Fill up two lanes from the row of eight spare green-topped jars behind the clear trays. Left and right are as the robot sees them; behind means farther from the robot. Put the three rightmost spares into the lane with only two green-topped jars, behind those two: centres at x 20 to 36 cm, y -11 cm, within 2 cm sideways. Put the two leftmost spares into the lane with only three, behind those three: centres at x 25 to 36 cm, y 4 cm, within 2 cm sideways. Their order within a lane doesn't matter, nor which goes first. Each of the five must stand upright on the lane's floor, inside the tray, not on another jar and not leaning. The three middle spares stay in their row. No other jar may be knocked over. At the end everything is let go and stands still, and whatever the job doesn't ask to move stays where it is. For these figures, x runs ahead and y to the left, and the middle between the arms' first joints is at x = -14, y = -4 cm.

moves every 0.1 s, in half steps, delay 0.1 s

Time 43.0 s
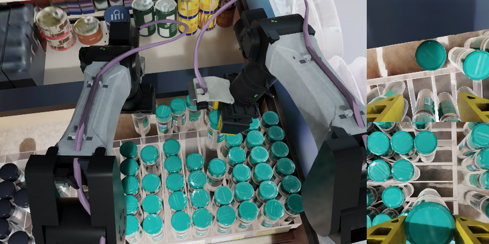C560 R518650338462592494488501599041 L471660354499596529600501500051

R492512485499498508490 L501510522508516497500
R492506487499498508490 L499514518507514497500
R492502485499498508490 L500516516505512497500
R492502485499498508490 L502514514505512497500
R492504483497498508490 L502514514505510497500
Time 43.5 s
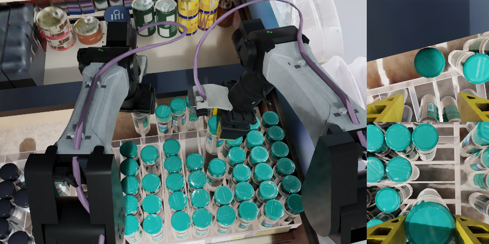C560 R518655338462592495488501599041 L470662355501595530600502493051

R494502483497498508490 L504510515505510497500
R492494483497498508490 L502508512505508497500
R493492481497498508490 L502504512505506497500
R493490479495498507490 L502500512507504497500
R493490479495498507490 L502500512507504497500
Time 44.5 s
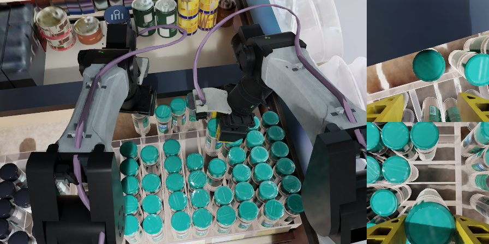C560 R518658338461592494487501599041 L470663356501595530599502489051

R494480485499498506490 L503502508
R496480487 L503502508
R496480487 L503502508
R496480487 L501502508
R494480487 L501500506
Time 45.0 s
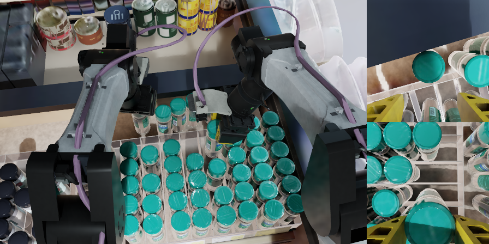C560 R518658338461592494487501599041 L471663356502595531599502489051

R494480487 L501502506
R496482487 L501502506
R498482488 L501502506
R498482488 L501502506
R498480488 L501502506
R498480488 L501502504
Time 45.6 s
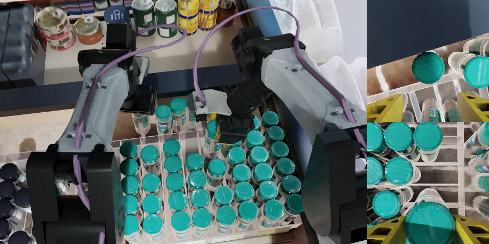C560 R517658338461592493487501599041 L471663357502595532599501489051

R498480488
R497480490
R497480490
R497480490
R497478490
R497480490
R497480490
R499484492
R501490494
R505494497
R505496497
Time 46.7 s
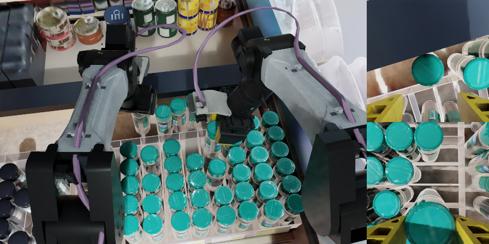C560 R517658337461592493486501599041 L471663357503595532599501488051

R505502497
R503508496
R503510494
R503512496
R503516496
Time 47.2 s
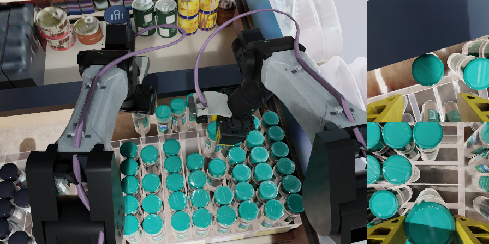C560 R518660338460592494486501599041 L471663357503595532599501488051

R503516496
R503520496
R503520496
R503520496
R501522494
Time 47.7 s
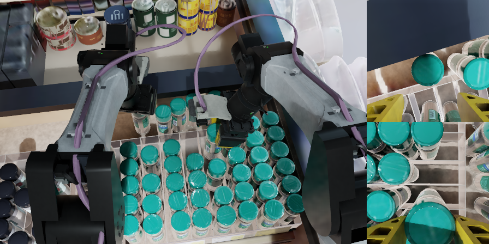C560 R518662338460592495486500599041 L471663357503595532599501488051

R501526494
R503528494
R503528494
R501530494494500501490
R501532492494500501490
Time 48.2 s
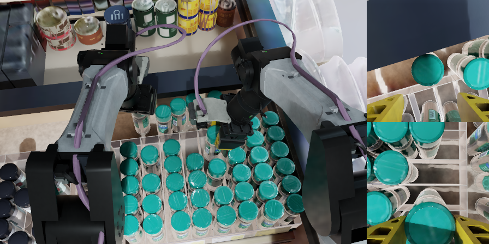C560 R518665338460592495486499599041 L471663357503595532599501488051

R503536492494500501490
R503536492494500501490
R503538492494502501490
R501538492494502501490
R503538490494502501490
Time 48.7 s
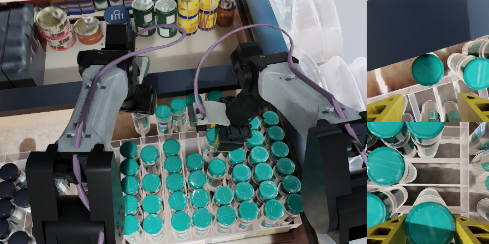C560 R518668338460592496486499599041 L471663357503595532599501488051

R503536492494502501490
R501534492494502501490
R503534492494502501490
R503534490494502501490
R503536490492502501490
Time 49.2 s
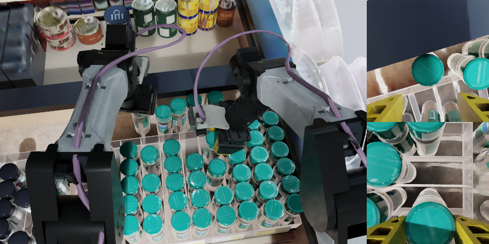C560 R518671338460592496486498599041 L471663357503595532599501488051

R503538490492502501490
R501538490492502501490
R503538490494502501490
R504538488494502501490
R500500500500500500490
